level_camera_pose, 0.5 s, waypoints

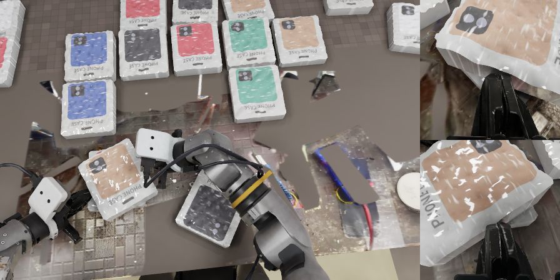R -128 641 203, -75 66 3, 5 0 100, 0. L -235 643 144, 53 56 64, 77 -1 -63, 0. Camera 680, 0 93 37, 100 0 0
R468660301425566503505500600000 L441661286553556564577499437000

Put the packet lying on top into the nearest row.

R466658299425566502504502600000 L444658287552557564578499437000
